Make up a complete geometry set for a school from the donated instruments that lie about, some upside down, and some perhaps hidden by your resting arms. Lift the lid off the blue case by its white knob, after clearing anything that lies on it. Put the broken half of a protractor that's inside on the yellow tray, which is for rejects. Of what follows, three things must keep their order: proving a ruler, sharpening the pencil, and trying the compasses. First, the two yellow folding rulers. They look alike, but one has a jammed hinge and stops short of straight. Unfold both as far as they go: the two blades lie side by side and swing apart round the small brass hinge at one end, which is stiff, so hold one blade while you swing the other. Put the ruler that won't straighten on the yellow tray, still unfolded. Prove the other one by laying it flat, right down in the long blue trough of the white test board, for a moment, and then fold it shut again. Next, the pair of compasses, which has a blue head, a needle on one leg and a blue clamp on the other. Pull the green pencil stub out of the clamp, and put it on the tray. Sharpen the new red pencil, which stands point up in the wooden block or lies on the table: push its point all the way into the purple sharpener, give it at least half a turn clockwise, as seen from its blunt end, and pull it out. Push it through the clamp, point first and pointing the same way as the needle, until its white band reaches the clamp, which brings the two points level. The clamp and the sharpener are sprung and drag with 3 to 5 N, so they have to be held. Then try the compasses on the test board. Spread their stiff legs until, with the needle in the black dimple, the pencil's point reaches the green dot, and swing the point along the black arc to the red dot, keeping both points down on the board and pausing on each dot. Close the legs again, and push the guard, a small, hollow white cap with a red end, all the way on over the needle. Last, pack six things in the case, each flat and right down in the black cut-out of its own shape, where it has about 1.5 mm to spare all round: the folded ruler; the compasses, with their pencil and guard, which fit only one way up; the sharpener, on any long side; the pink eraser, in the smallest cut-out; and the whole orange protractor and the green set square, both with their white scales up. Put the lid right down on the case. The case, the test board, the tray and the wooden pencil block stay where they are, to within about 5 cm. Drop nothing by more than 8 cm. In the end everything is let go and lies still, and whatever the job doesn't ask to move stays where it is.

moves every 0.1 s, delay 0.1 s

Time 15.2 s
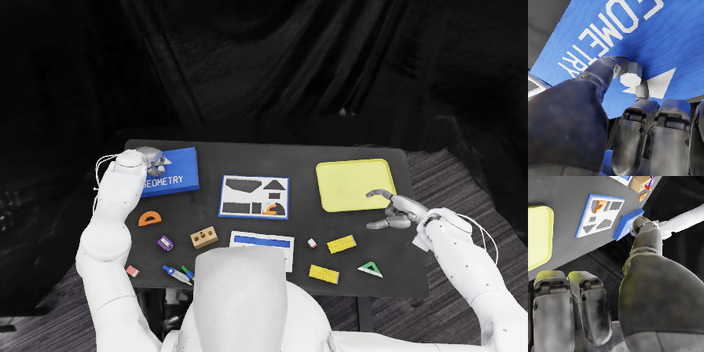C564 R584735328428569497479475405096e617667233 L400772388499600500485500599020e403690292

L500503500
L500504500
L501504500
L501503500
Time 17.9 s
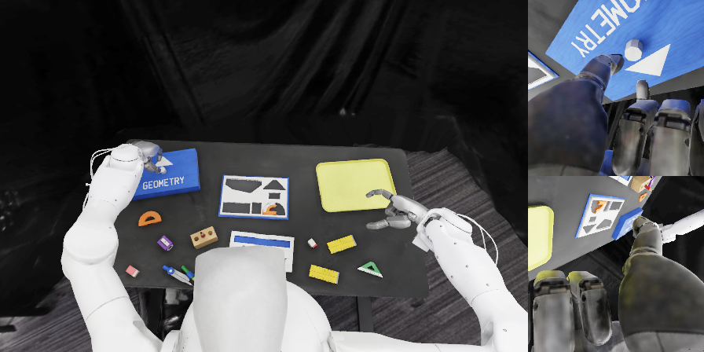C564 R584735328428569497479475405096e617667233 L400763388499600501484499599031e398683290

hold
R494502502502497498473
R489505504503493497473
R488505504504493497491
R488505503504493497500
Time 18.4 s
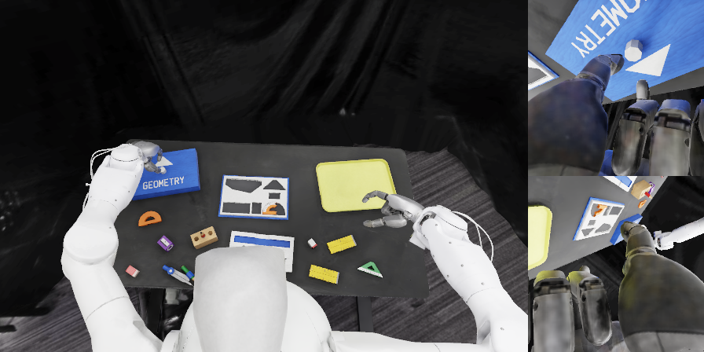C564 R581736328430572495485479404068e617670234 L400763388499600501484499599031e398683290

R492503502502496498500
R492503503502496498500
R490504504504494497500
R488505504504493498500
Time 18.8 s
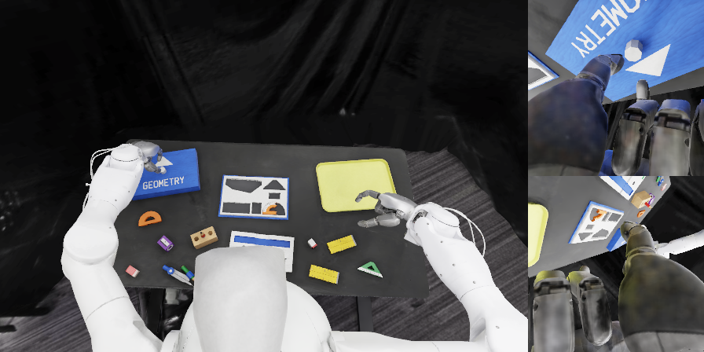C564 R577738329434575493492483402068e617674235 L400763388499600501484499599031e398683290

R487505504504493497500
R492503502502496498500
R493503502502496498500
R489504503504494497500
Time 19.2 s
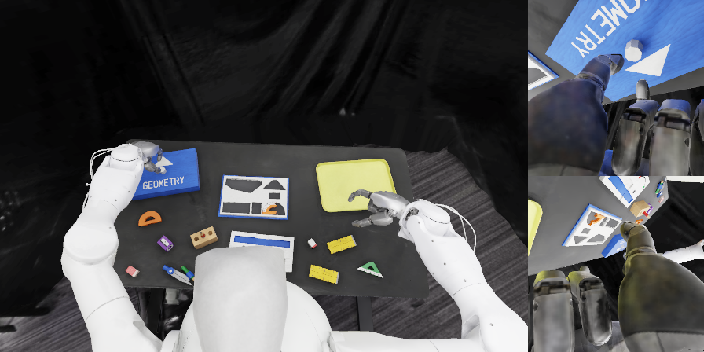C564 R573740331437577491500488401068e617679237 L400763388499600501484499599031e398683290

R487505504504493497500
R488505504504493497500
R492502502503496499500
R492503502502496499500
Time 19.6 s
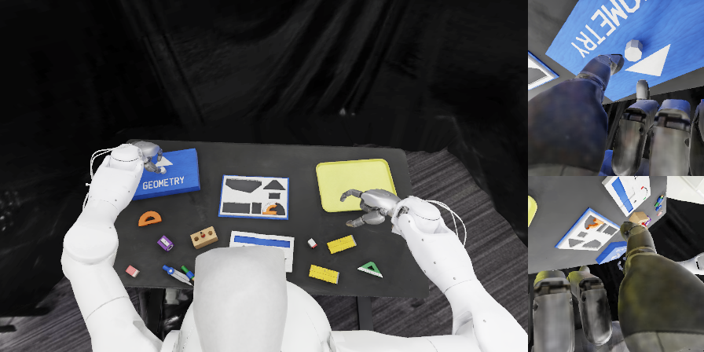C564 R568742332441580490509494401068e616685239 L400763388499600501484499599031e398683290

R489505503503493497500
R488505504504493497500
R488505504504493497500
R492503503502496498500
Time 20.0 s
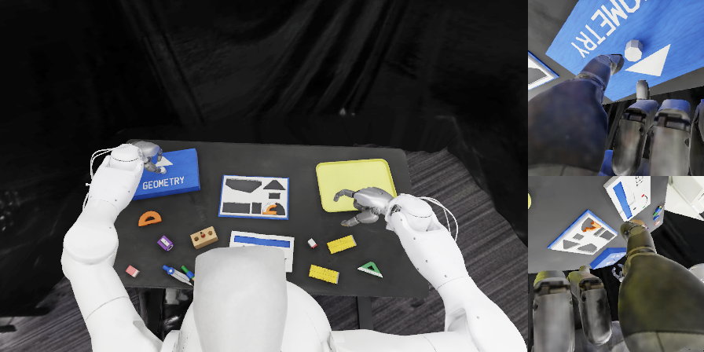C564 R564744333446583489518498402068e615689241 L400763388499600501484499599031e398683290

R492503502502496498500
R490505503504494497500
R488505504504493497500
R488505504504493497500
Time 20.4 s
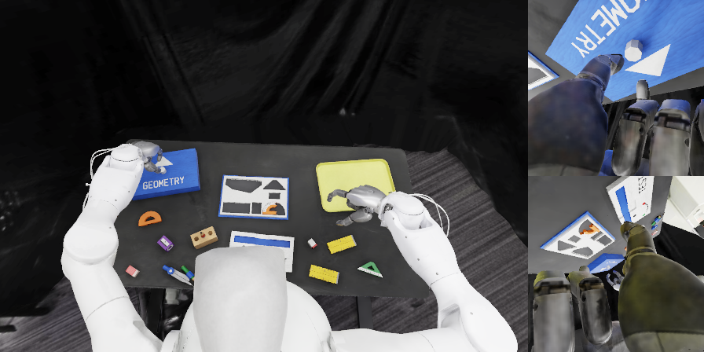C564 R560746334450586489526502403068e614693244 L400763388499600501484499599031e398683290

R492503502502496499500
R492503502502496498500
R489505503504493497500
R488505504504493497500
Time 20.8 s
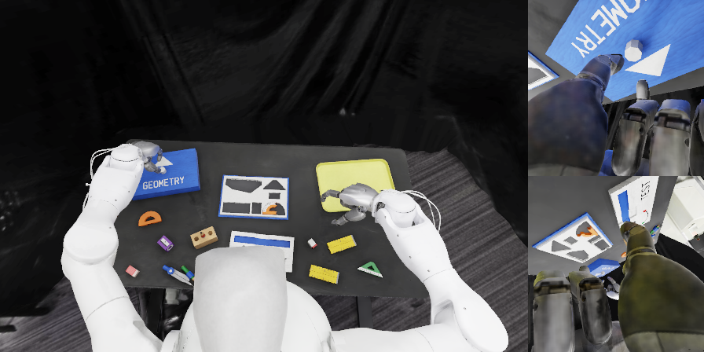C564 R556748335454588488534505406068e612696247 L400763388499600501484499599031e398683290

R488505504504493497500
R492502502502496498500
R492502503502496498500
R490505504504494497500e498499510
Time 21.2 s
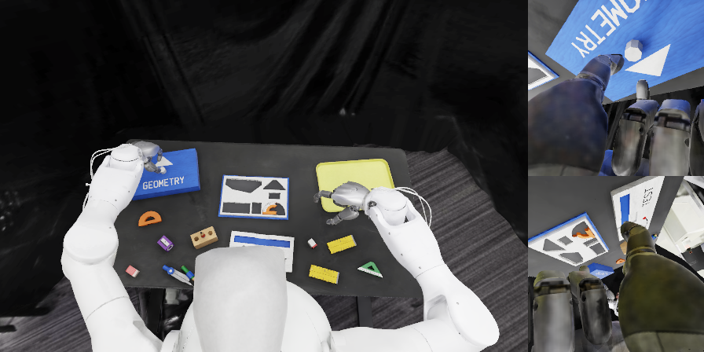C564 R551750336459590489542508410068e610698250 L400763388499600501484499599031e398683290

R488505504504493497500e497498511
R489504504504493497500
R492503502503496499500
R492503502503496498500
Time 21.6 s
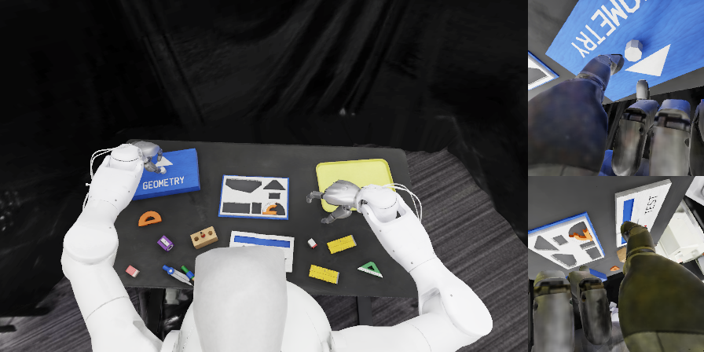C564 R547752338463592490551512415068e609699254 L400763388499600501484499599031e398683290

R489505503503494497500
R487505504504493497500
R488505504504493497500e496497513
R493503502502496498500e499493509
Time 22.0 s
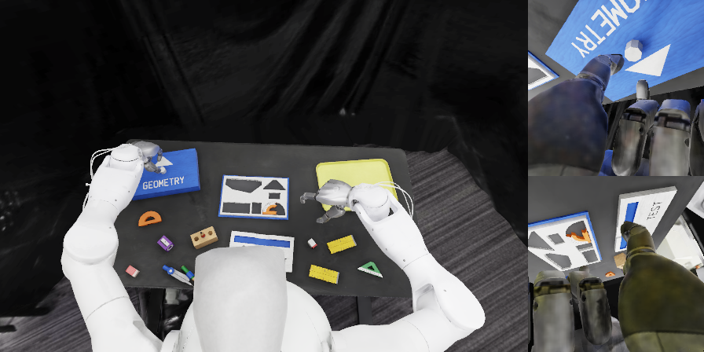C564 R542754339468594492559514420068e607701257 L400763388499600501484499599031e398683290

R493502503503496498500
R489504504504494497500
R487505504504493497500
R488505504504493497500
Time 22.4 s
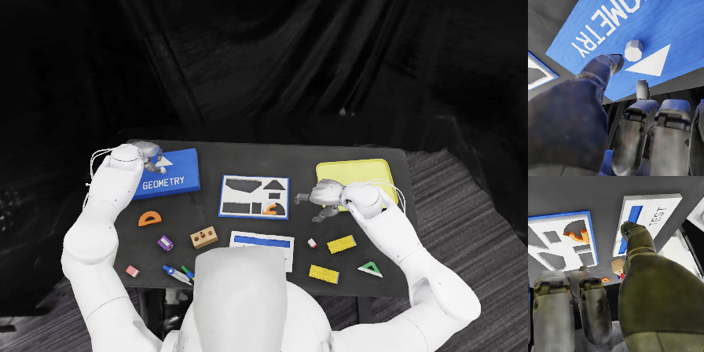C564 R538756340472596494566515426068e605700261 L400763388499600501484499599031e398683290

R493503502502495498500e499491510
R492502502502495498500e499489511
R490503505504494497500
R488505504504493497500
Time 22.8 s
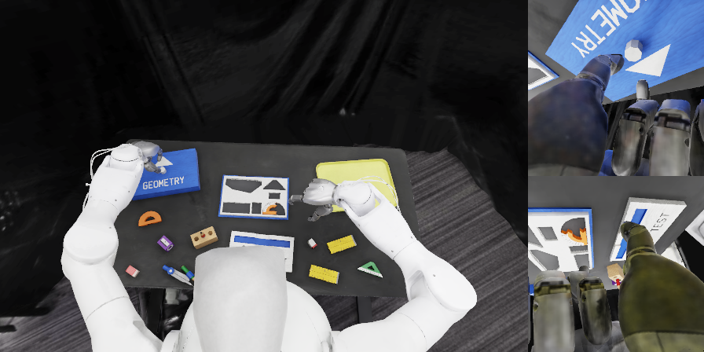C564 R534758341476597496573515433068e603698266 L400763388499600501484499599031e398683290

R488505504504493497500
R492503502503496498500e498490510
R492503502502496498500e498490510
R490504504503494497500
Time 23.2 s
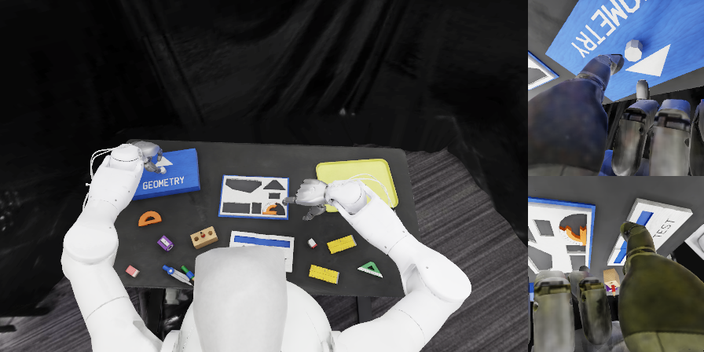C564 R530760342480598499578516440068e601697270 L400763388499600501484499599031e398683290

R488504504504493497500
R488505504504493497500
R492503502503496498500e496488511
R492503502503496498500e496485512
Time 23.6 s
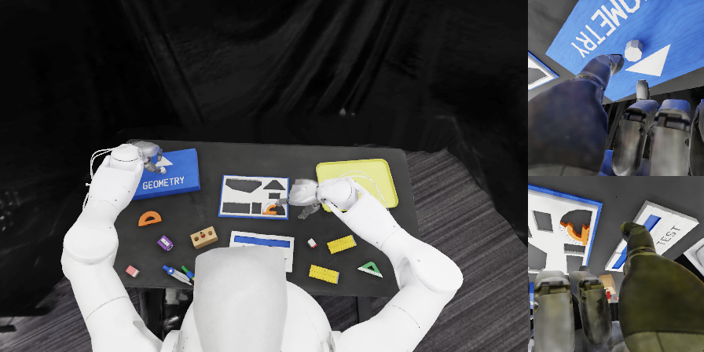C564 R525762343484599503584515448068e598697274 L400763388499600501484499599031e398683290

R491504505504494497500
R488505504504493497500
R487505503504493497500
R492502502502495498500e493488512
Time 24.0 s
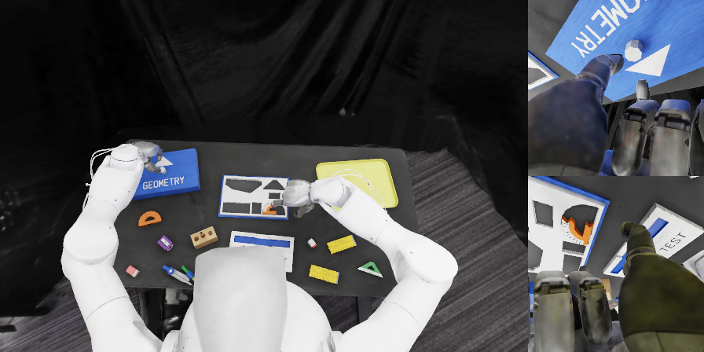C564 R521764344487599507589514457068e595693279 L400763388499600501484499599031e398683290

R492502502502495498500e493484513
R490504505504494497500
R488506504504493497500
R488505504504493497500
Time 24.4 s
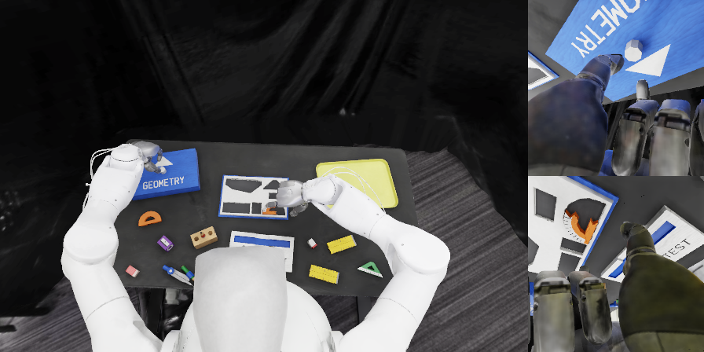C564 R516766345490599511593513465068e591690284 L400763388499600501484499599031e398683290

R492502502503496498500e491486511
R493502502502496498500e491483512
R492502504503495497500
R491504502503495498500
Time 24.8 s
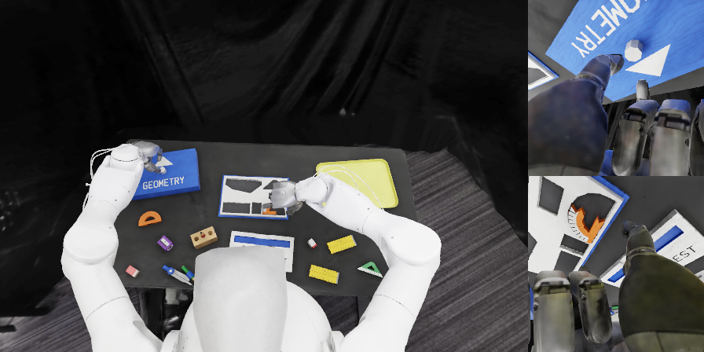C564 R513767347493599514596511473068e587687288 L400763388499600501484499599031e398683290

R492503502503496498500
R493503502502496498500e488486511
R493503503502496498500e486483512
R495501503502497499500
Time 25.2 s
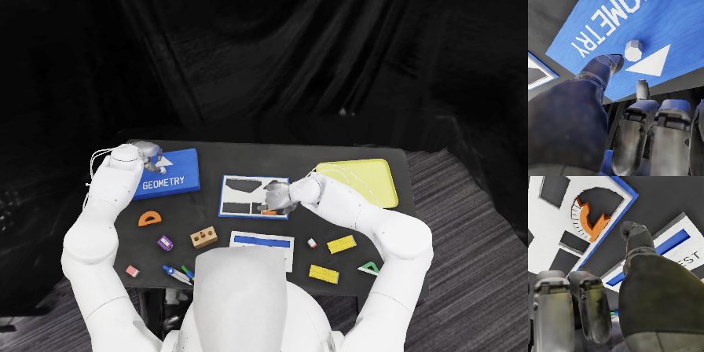C564 R509769347495598518598509480068e582684292 L400763388499600501484499599031e398683290

R495501501501498499500
R495502501502498499500e490489507
R496502502502497499500e488486508
R496500502501497499500
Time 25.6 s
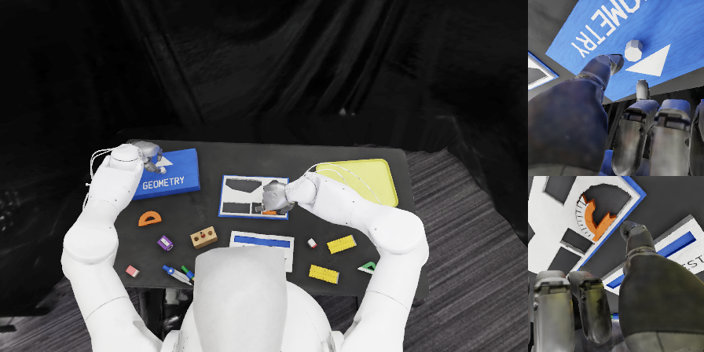C564 R507770348496598520598508484068e579681294 L400763388499600501484499599031e398683290

R496501501501498499500
R497501501
R497501501501498499500e490489506
R497501501e488487507
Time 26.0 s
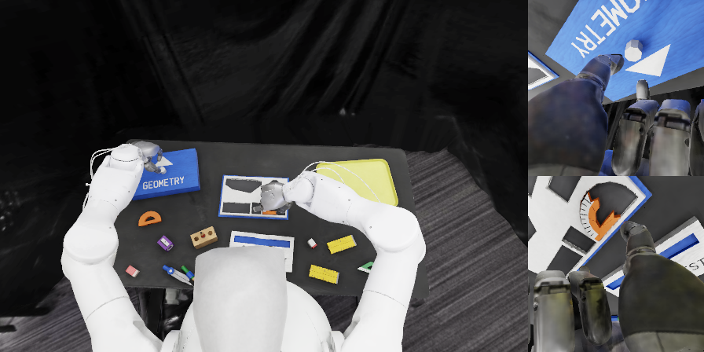C564 R506771348496598521599507487068e576679296 L400763388499600501484499599031e398683290

R496500502502498499500
R497501501
R497501501501498499500
R497501502
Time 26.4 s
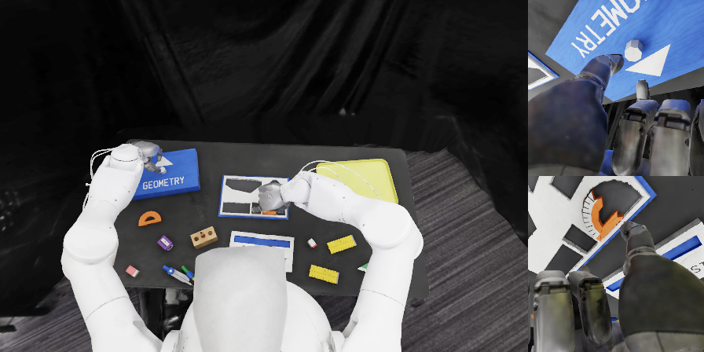C564 R505771349497597523599506489068e572676297 L400763388499600501484499599031e398683290

R497501501501498499500e490493504
R497502500e489491505
R497501502501498499500
R498500501
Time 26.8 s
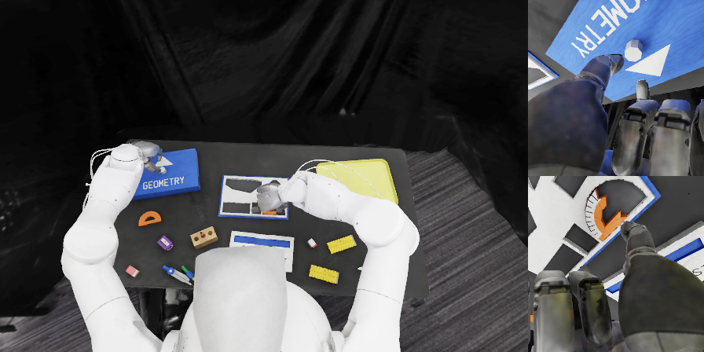C564 R503772349498597524600504492068e569674299 L400763388499600501484499599031e398683290

hold
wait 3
R502504500
R504508501
R504508501
